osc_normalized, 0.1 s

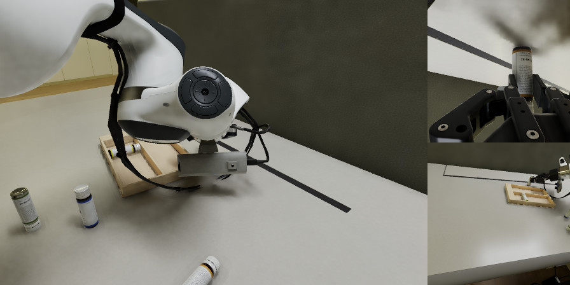R 763 -30 48, 51 65 -56, -78 62 0, 24. Camera 385 -513 334, 57 69 -44, 77 -64 -1

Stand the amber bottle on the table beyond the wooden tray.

[0.000, 0.000, 0.000, 0.000, 0.000, 0.000, 0.18]
